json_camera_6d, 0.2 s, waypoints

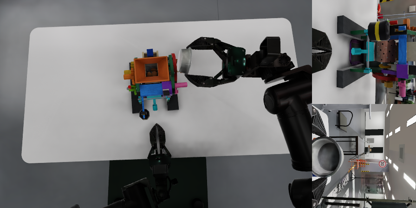R 78 -121 589, -100 -7 3, 7 -98 16, 78. L 3 92 837, -8 -89 44, 100 -8 0, 0. Camera 867, -1 -17 -99
{"right": {"position": [0.078, -0.121, 0.589], "rotation": [-0.018, -0.164, -0.986, 0.072, -0.984, 0.162], "gripper": 0.078}, "left": {"position": [0.003, 0.092, 0.837], "rotation": [-0.033, -0.443, -0.896, 0.997, -0.083, 0.004], "gripper": 0.000}}

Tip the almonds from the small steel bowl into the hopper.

{"right": {"position": [0.108, -0.120, 0.599], "rotation": [-0.140, -0.176, -0.974, 0.073, -0.983, 0.167], "gripper": 0.064}, "left": {"position": [0.003, 0.091, 0.837], "rotation": [-0.033, -0.445, -0.895, 0.997, -0.083, 0.005], "gripper": 0.000}}
